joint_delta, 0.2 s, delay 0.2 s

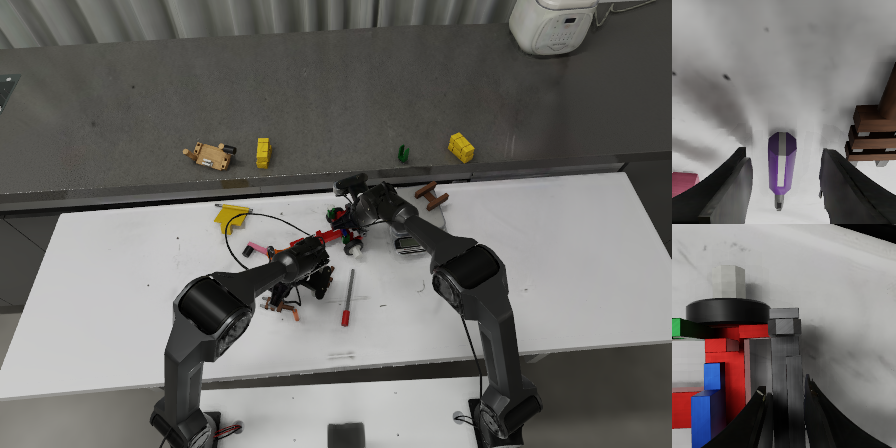R joints 28 125 -98 -2 43 8, 464 -53 46, 34 16 -93, 39 -92 -2, 17. L joints -40 116 -73 28 64 55, 317 149 25, 17 43 -89, -93 37 0, 37. Camera -98 10 933, 53 -1 -85, -5 -100 -2

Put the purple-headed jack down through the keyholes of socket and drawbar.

R500500500500500500483 L505509507507479490501
